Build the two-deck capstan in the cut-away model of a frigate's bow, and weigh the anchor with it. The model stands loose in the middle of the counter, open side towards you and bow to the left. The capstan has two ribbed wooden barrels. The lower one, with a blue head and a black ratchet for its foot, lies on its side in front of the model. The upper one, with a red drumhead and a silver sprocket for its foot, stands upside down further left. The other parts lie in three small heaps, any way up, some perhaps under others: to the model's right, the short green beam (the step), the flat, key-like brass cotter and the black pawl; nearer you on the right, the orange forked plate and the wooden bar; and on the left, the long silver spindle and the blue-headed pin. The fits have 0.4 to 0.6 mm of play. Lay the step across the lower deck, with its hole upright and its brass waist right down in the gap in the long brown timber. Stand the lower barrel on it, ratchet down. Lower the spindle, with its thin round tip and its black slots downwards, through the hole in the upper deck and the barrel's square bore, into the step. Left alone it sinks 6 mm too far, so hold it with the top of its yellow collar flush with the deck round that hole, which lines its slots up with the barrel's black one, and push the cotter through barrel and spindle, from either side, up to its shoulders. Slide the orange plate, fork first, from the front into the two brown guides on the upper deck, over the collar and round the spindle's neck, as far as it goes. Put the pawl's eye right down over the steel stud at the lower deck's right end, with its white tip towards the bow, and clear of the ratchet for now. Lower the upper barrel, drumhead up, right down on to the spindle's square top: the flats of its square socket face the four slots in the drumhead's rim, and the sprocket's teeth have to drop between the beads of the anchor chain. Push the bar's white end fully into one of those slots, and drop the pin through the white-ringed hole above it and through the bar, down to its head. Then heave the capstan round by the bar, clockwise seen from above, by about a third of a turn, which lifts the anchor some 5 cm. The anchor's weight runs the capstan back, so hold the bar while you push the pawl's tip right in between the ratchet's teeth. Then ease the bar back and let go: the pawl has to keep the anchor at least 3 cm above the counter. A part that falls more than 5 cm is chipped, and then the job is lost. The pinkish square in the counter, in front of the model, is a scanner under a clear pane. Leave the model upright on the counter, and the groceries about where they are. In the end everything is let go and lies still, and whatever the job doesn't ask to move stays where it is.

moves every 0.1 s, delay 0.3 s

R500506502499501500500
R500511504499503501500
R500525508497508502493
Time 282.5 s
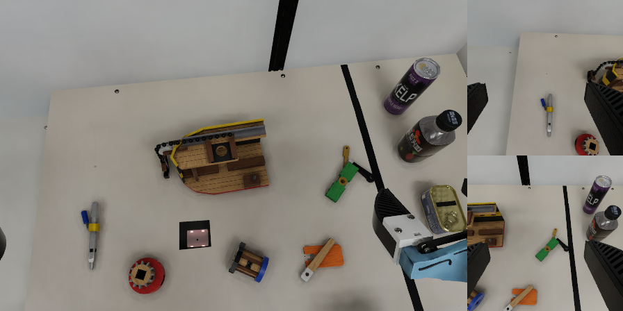C567 R559596279492563577599497512095 L418595266493562578599497511096

R502533513497512502493
R504526513499513501500
R505528515499514501493
R503532516498514500494
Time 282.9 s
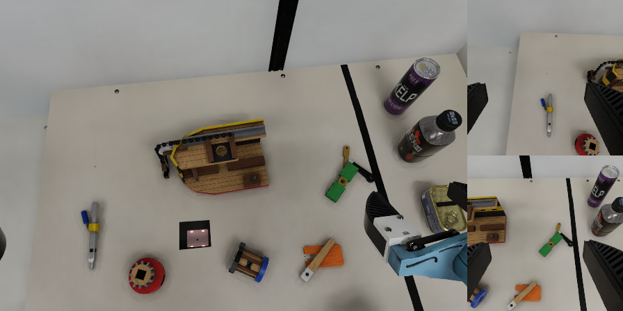C567 R557602279492566574599500511091 L418595266493562578599497511096

R502537516496513500500
R500539517496513501493
R499539518497513501493
R499537518497513501495
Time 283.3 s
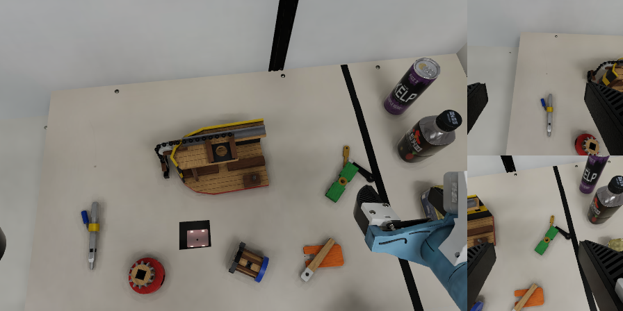C567 R559613283502569572600502495084 L418595266493562578599497511096

R499538518497513501493
R499539518497512502493
R499539517497512502500
R500540516496513502493
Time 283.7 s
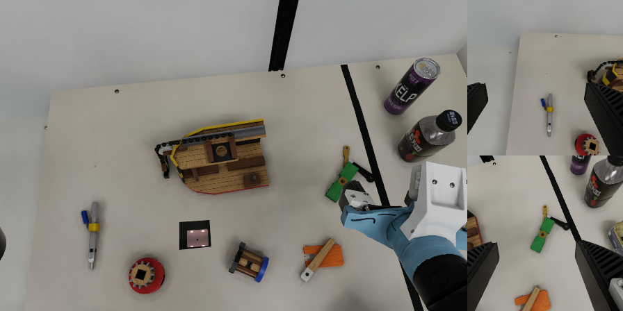C567 R559626287511573567598503480076 L418595266493562578599497511096

R500540516496513501494
R501539516496512501500
R501540516496512501493
R501540515496513501493
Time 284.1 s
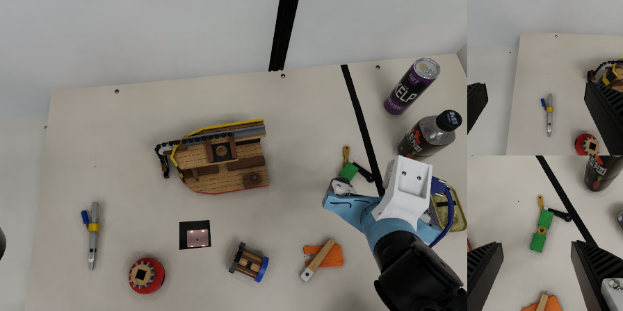C567 R557639292518577561594504467067 L418595266493562578599497511096

R502538514496512501495
R502527510498509500500
R503523509498507500493
R503520508498506500494
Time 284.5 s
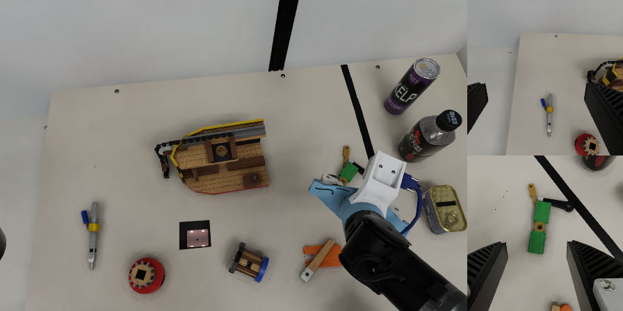C567 R557652296525581553588503453059 L418595266493562578599497511096

R503520507498505500500
R502517506498505500500
R503514506499504499500
R503512505499503499500
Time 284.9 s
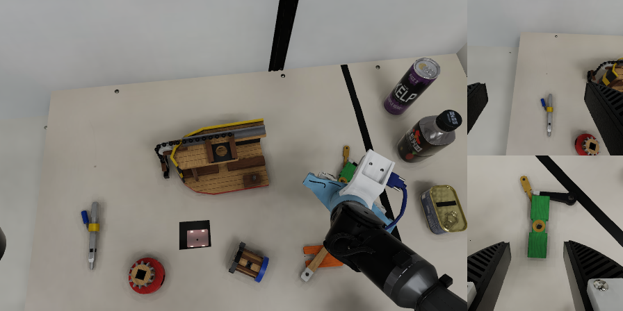C567 R557659299528583548584503446053 L418595266493562578599497511096

R503510506499503499500
R503509506499503499500
R502509506499503499500
R501506506
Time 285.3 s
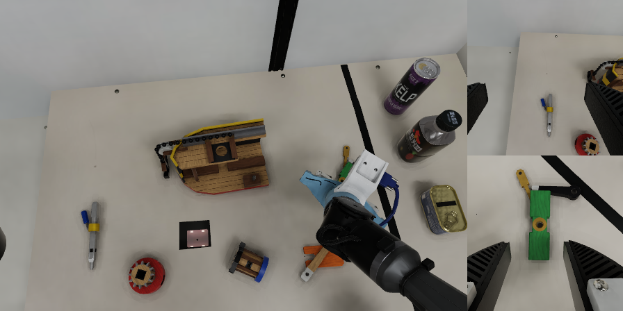C567 R556664300529584546582503442053 L418595266493562578599497511096

R501503506
R502501505
R502500504
R502500504
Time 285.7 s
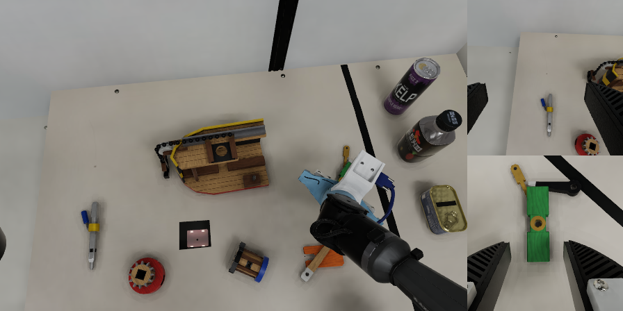C567 R556667300531585544580502440053 L418595266493562578599497511096

R502500504
R502500503
R501499502
hold
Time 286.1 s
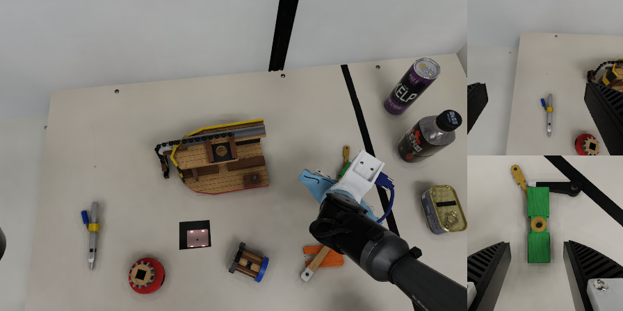C567 R556667301531584544580502440053 L418595266493562578599497511096

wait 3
R501507500499500500491
R501513500499500501491
R501516499499500501495
R501513497
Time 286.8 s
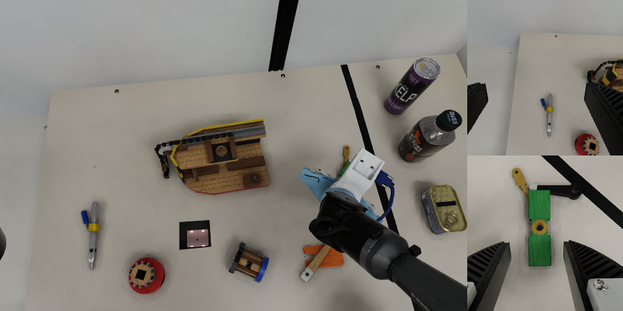C567 R557667302531584544580502440051 L418595266493562578599497511096

R502512496
R502511496
R502512496
R502512496
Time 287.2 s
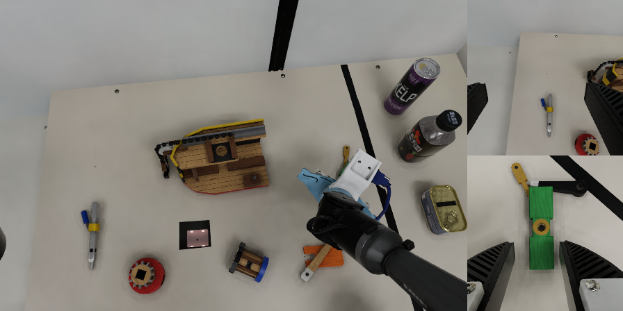C567 R557670303530584544580503440045 L418595266493562578599497511096

R501510496
R501509496
R502509496
R502507495499500499490
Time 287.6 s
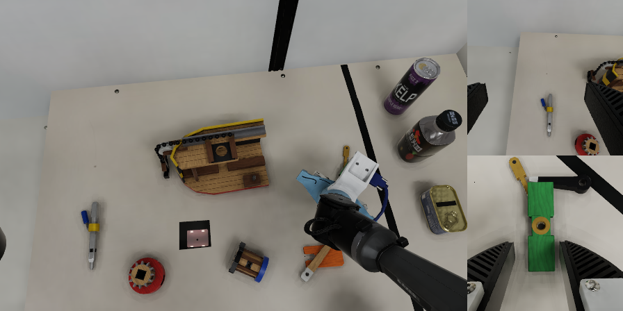C567 R557673303530584544580503440045 L418595266493562578599497511096

R502505495499500499490
R502503495499500499494
R501503495
R501503495
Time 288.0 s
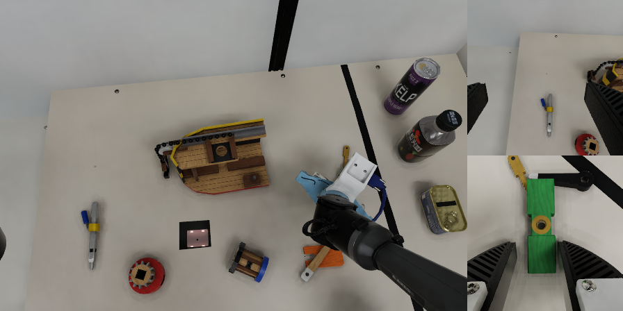C567 R557675303531584544580503440039 L418595266493562578599497511096

R501503495
R501502497499499500465
R500501498499500500465
R499500500499499500473
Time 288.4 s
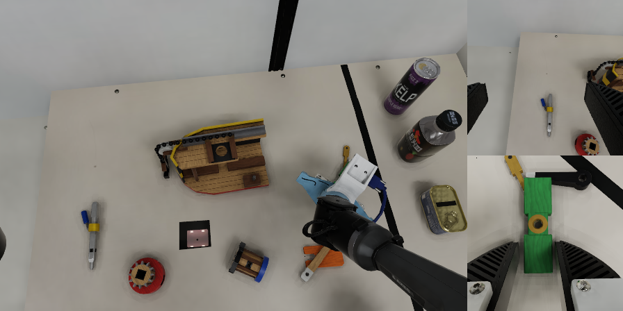C567 R557675302531584544580502439036 L418595266493562578599497511096

R499500500500500500473
R499500500500500500473
hold
hold
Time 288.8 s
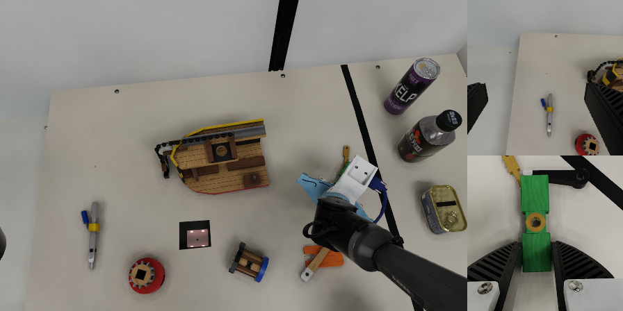C567 R557676302531584543580502440028 L418595266493562578599497511096

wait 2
R499487499
R498474499500499501490
R486469494501494500490
R475469490502490500490
R473476489502489500490
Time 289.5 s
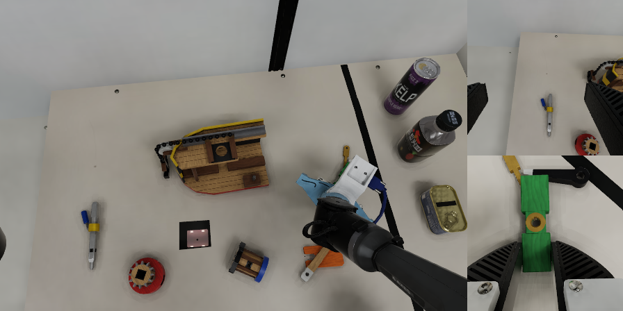C567 R557675301531585543580501440028 L418595266493562578599497511096

R470480487501488500490
R467481486501487500490
R465481485502486500490
R462482485502485500490
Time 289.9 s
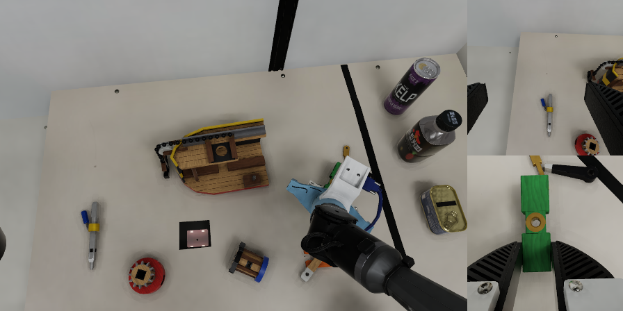C567 R549667297526585546586502448028 L418595266493562578599497511096

R462482485501485500490
R463483486501485500490
R462484487500485500490
R460485487500485500490
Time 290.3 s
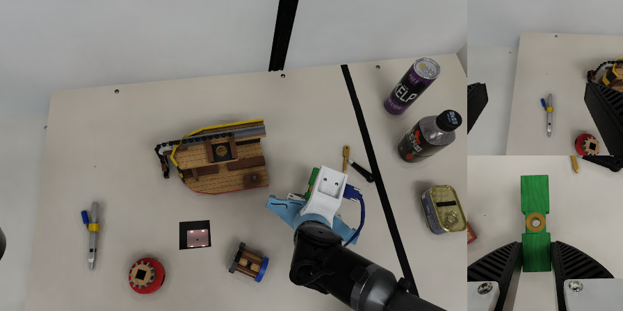C567 R538664292519585550593501463028 L418595266493562578599497511096

R459486488500486499490
R458490491499486498490
R458494494498486497490
R458496496497486497490
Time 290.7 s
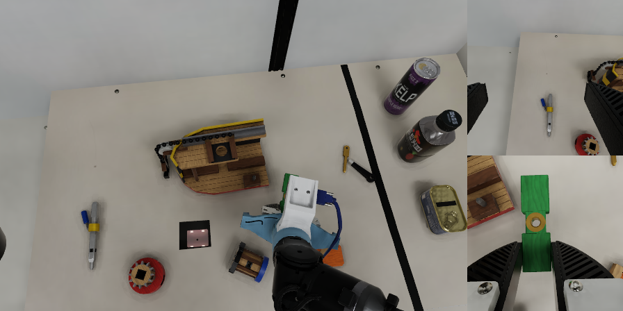C567 R525660287509585552598501480028 L418595266493562578599497511096

R460501506497486497490
R463506516497486498490
R466509521497487499490
R472510531498488503490
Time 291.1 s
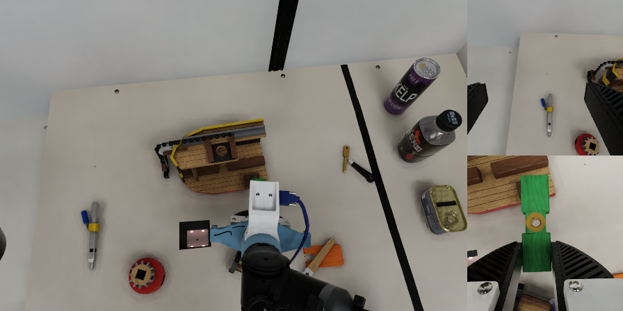C567 R511659284504586550600498496028 L418595266493562578599497511096

R477510536499490505490
R484507533500493505490
R487505530501495504490
R489503527501497503490
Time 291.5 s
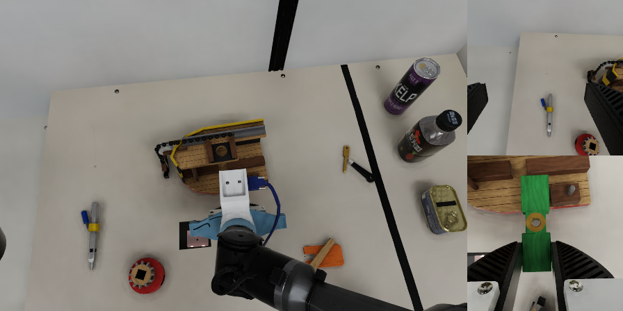C567 R502663290500589547599496509028 L418595266493562578599497511096

R490502526501498503490
R492499519502498503490
R493498517502498503490
R494497516502499502490
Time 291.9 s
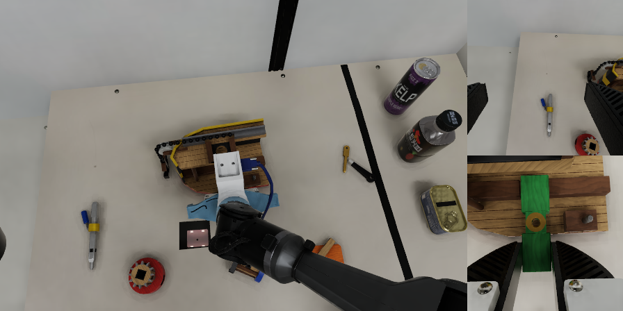C567 R499667298496589545599498514028 L418595266493562578599497511096

R494497517
R495497516
R495497515
R495497515
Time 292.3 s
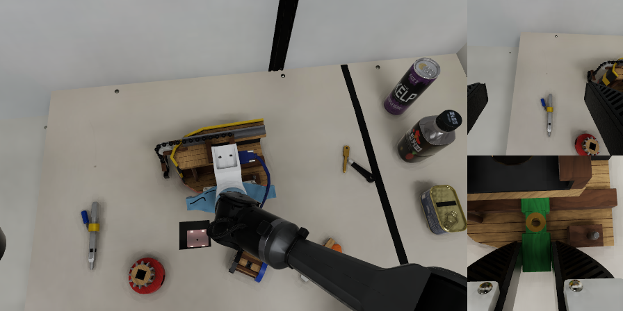C567 R498669302495589545599498515028 L418595266493562578599497511096

R496498515
R497498512
R497498508
R497498506
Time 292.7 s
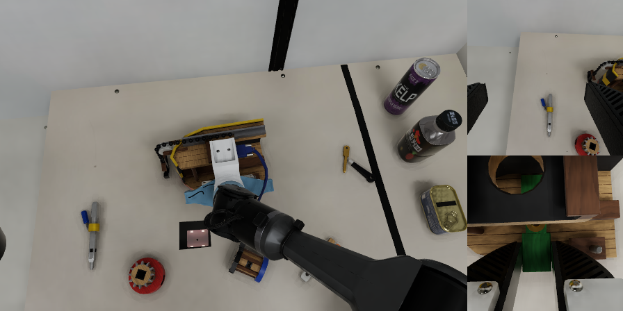C567 R497669305495589546599498515028 L418595266493562578599497511096

R498498506
R498498505
R498498505
R498498504
R498498503
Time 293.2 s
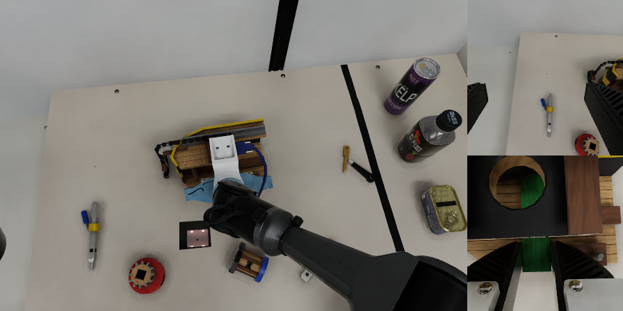C567 R497669307495589546599498515028 L418595266493562578599497511096

R499498502
R499498501
hold
hold
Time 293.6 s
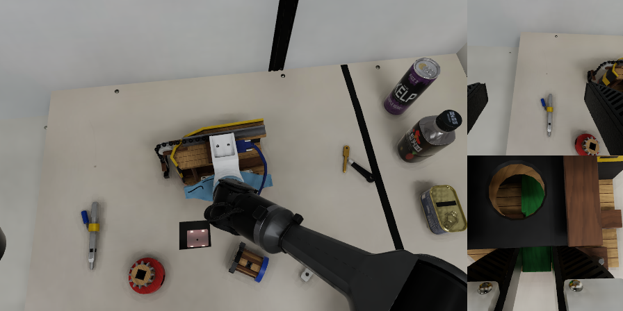C567 R496669308494588546599499515028 L418595266493562578599497511096

hold
R500500500
R500501499
R499502499
R500503499
R500503499
R500504499
R500504498499500499490
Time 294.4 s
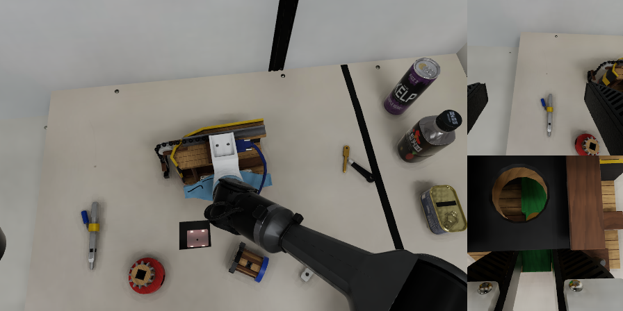C567 R496669308493588546599500515028 L418595266493562578599497511096

R500504498
R501503498
R501503498
R501503498
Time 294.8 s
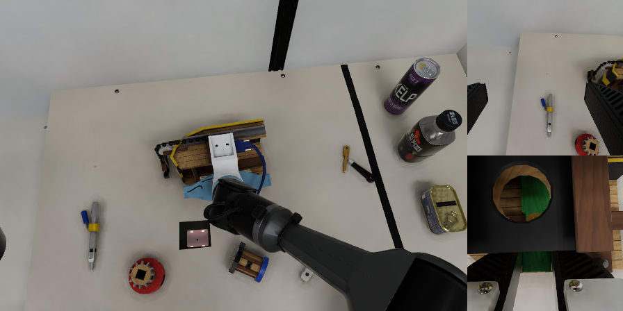C567 R495670308493588546599500516028 L418595266493562578599497511096

R501503498
R501503498
R501502498
R501502498
R501502499
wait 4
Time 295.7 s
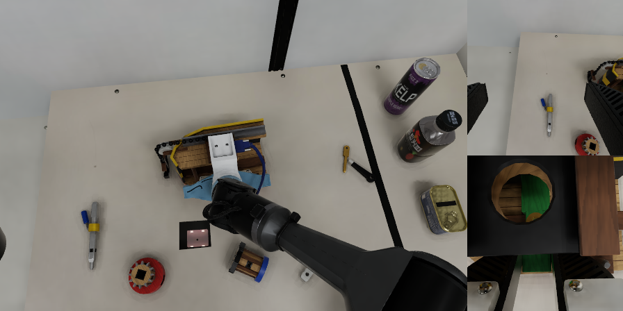C567 R495670308493589546599499515028 L418595266493562578599497511096

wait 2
R501503499
R500506500
R500509500
R500510500
R500509499
R500509499
R500509499
R500509499
R499508499
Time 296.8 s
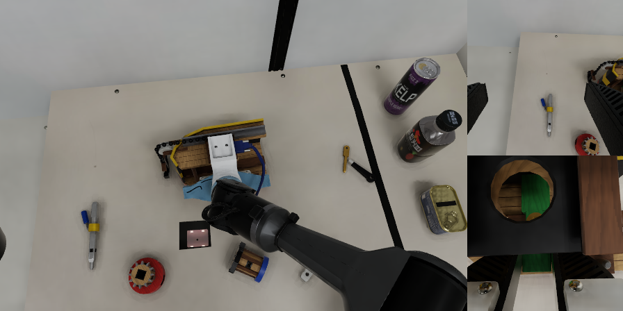C567 R495671308494588546599499515028 L418595266493562578599497511096

R499508499
R500508499
R500507499
R500506499
R500505499
R500503499
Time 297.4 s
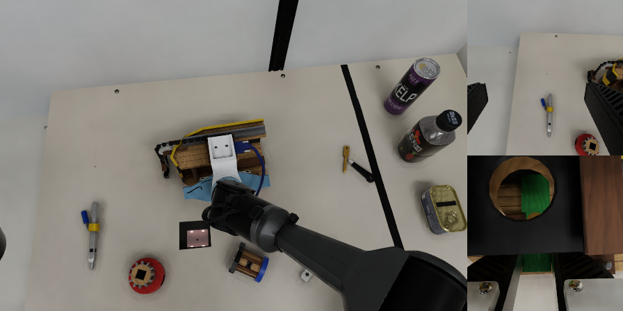C567 R495671308494588547599499516028 L418595266493562578599497511096

R499502499
hold
hold
R500500500
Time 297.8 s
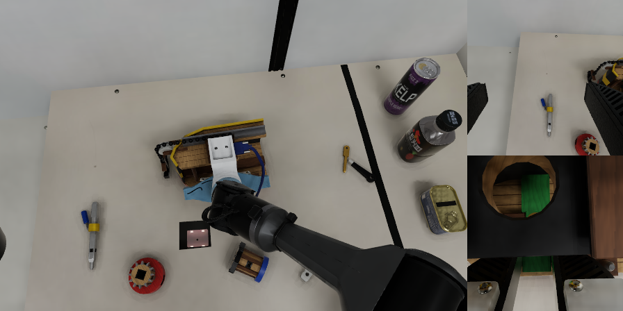C567 R495672308494588546599499516028 L418595266493562578599497511096

R500499501
R500499501500500501514
R500499501500500501510
R500499501500500501509
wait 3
R502490487
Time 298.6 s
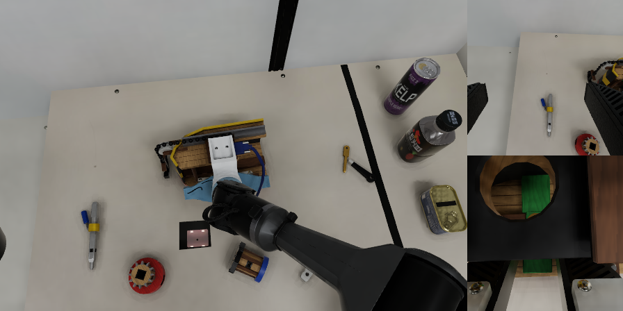C567 R495673308493588546599500516036 L418595266493562578599497511096

R504481475
R508474465499502500500
R509467462499505501500
R513466469496512503500
R515469475494517505500
R516473479492520507505
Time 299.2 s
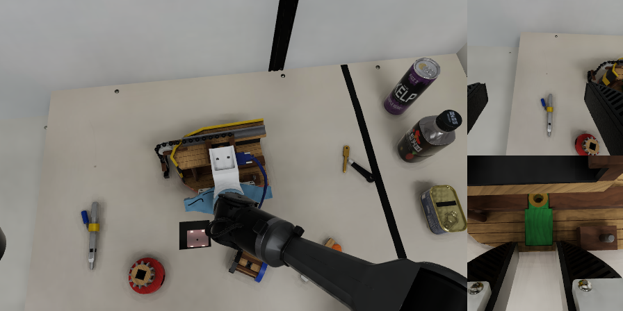C567 R496671300493589544599500516037 L418595266493562578599497511096

R515475481491521507505
R513476483490521508505
R512477485490521508500
R510477487491521509500
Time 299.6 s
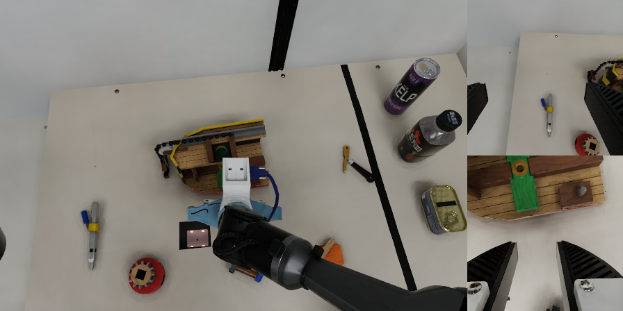C567 R500665291496593538600505499040 L418595266493562578599497511096

R509478488491521509500
R508479488491521509500
R507479489491520509500
R506481489491520510506
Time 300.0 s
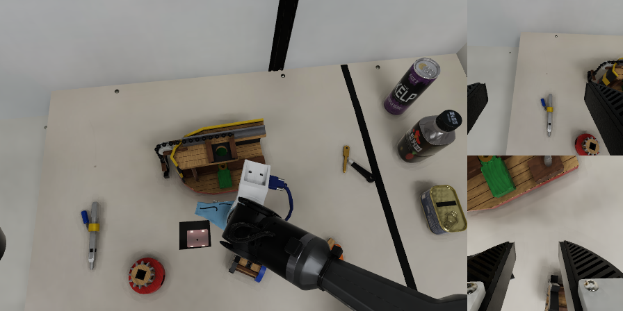C567 R504662285497596526596510475043 L418595266493562578599497511096

R505482490491520510506
R505483490491520510505
R505485489490520509500
R506487488490520509500
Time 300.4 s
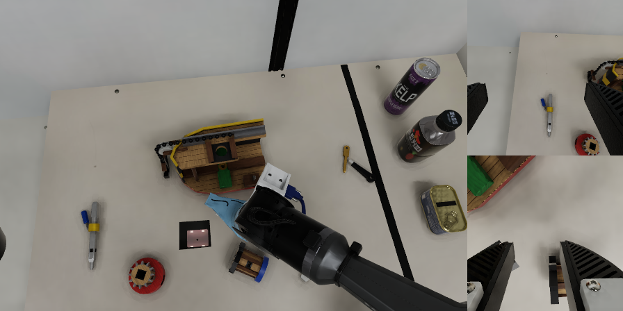C567 R506660281493599516587514452047 L418595266493562578599497511096

R505488488490520509500
R505489489490520509500
R504489489490520509500
R503490490490520509505
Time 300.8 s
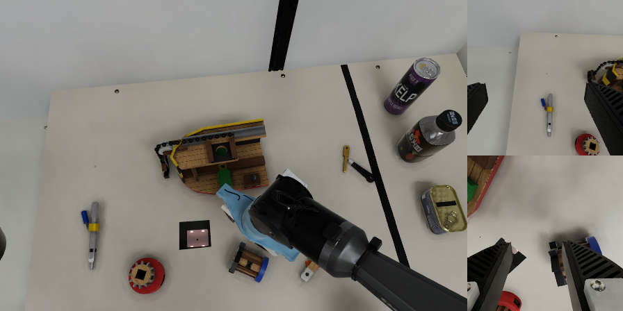C567 R507659278486599507572515432050 L418595266493562578599497511096

R502490490491520509506
R501490491491520509505
R501490491492520510500
R500491492492520510500
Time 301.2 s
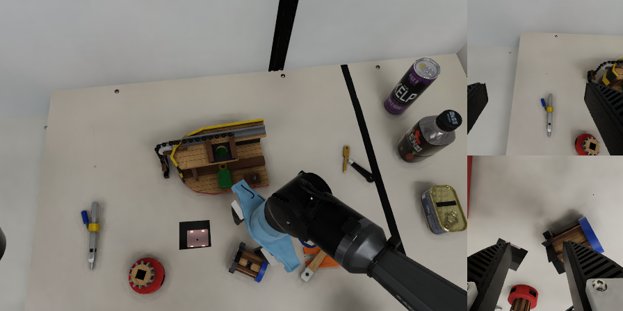C567 R508659275479598499553511416053 L418595266493562578599497511096

R499491494493520510500
R498491496493520510500
R497491496493520510500
R497491496494521510505
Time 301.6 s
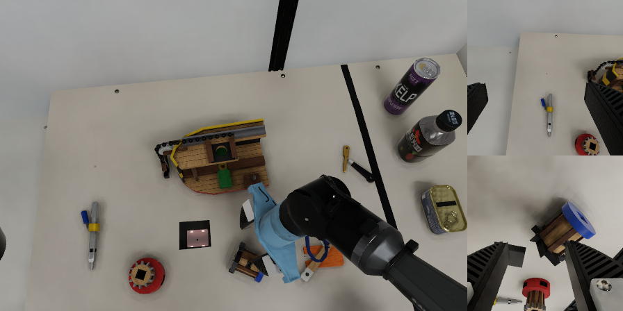C567 R509659272471595493532503405056 L418595266493562578599497511096

R497492496494521510505
R497492497494521510505
R496492497494521510500
R496493497494521510500
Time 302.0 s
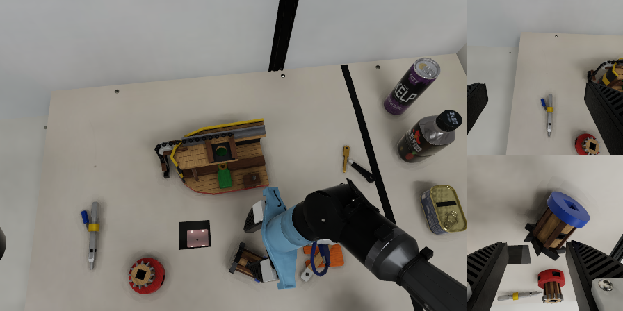C567 R509660270461592492509495400059 L418595266493562578599497511096

R496493497494521510500
R496493497494521510500
R495493497494521510500
R495492499497514508500
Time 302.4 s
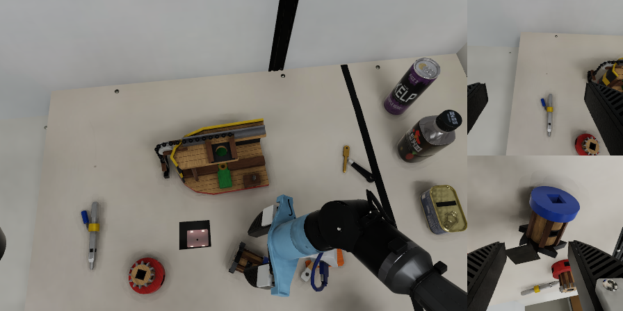C567 R509661268452588494485486402062 L418595266493562578599497511096

R496490502499507505500
R497489503501502504500
R497489502502500503500
R497489502502499503500
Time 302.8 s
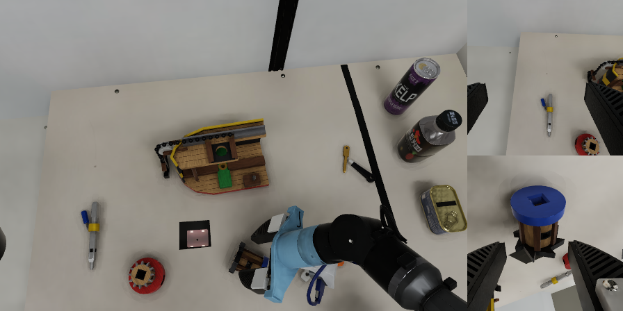C567 R508663266446584499467477409062 L418595266493562578599497511096

R497490501502499502500
R498491501502499502500
R498493500
R498495500
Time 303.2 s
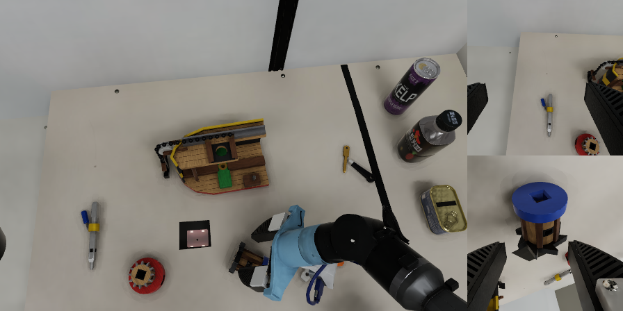C567 R508662267445583500465477409062 L418595266493562578599497511096

R499497500
hold
hold
hold
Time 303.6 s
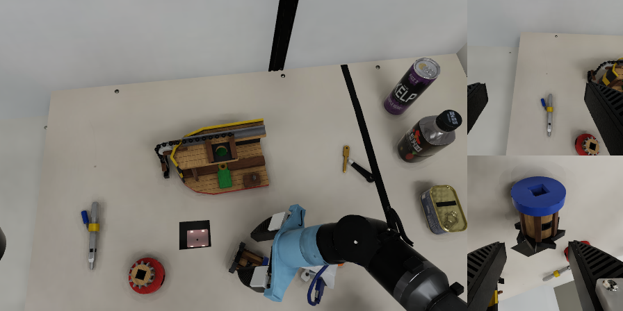C567 R508660267444583501466477409062 L418595266493562578599497511096

hold
R498510498497500497500
R497519495494500495500
R498519496494500495500
R499521496495500495496
R499520497497501496500
R499519498498501497500
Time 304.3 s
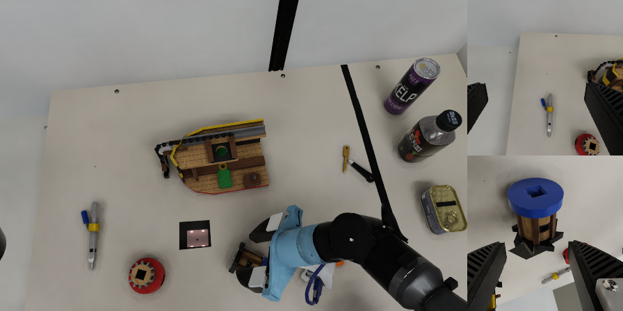C567 R507662266445583497466475409062 L418595266493562578599497511096

R500519497499501497500
R501518495498500497500
R501518494498500497500
R502517495498500497500
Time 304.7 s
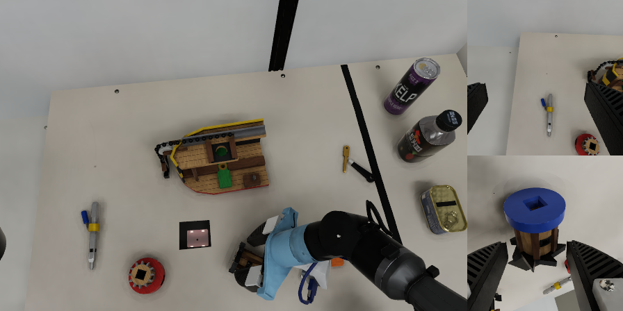C567 R506666266447585495465473410059 L418595266493562578599497511096

R502516495499500497500
R502515495
R502514495
R502512496499500498490
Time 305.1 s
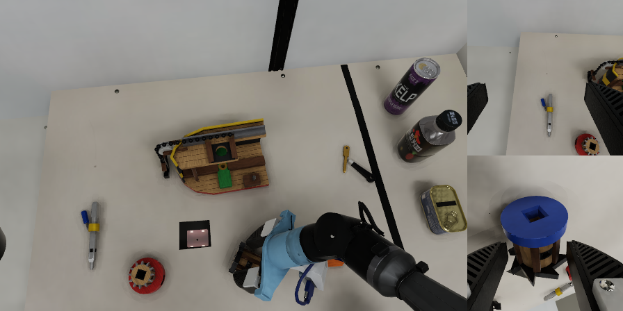C567 R506669265448585495464473411059 L418595266493562578599497511096

R503509496499500498490
R503508496499500498494
R503508496
R503508496
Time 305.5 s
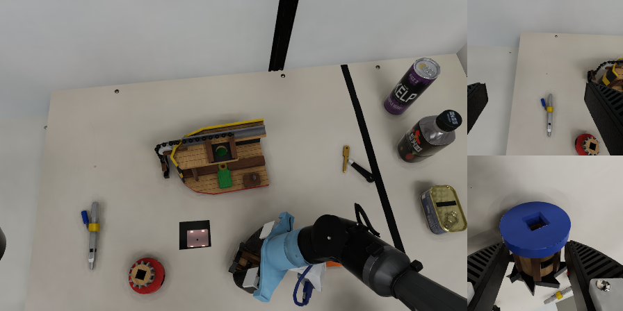C567 R506671265449586495464473411053 L418595266493562578599497511096

R502506497
R502504498499500499460
R501502500499500500460
R500501500500500500460
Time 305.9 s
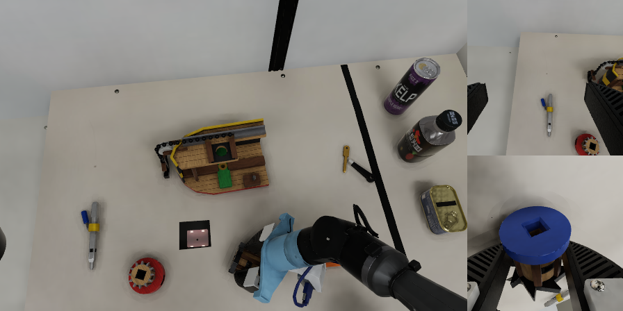C567 R506673264449586494464473411050 L418595266493562578599497511096

R500501499500500500460
R500501499500500500460
hold
hold
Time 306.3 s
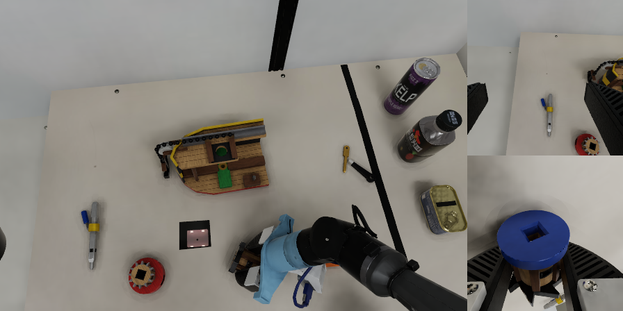C567 R506673264450586494464473411042 L418595266493562578599497511096

hold
hold
R501493503501501501490
R502485505502501502490
